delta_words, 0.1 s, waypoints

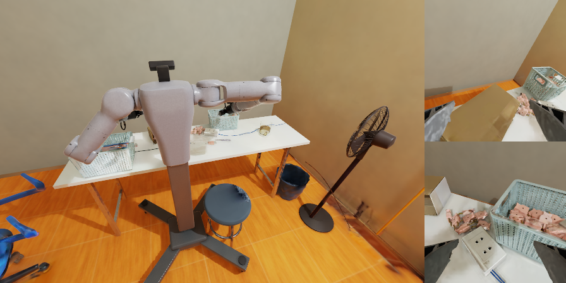R 85 559 1213, -50 58 64, 79 0 62, 78. L -488 528 1130, 47 30 83, 86 -36 -35, 78. Camera 783, 0 56 83, 100 0 0

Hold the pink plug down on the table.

L right 95 up 1 away 32 tipaway 3 cw 8 tipright 3
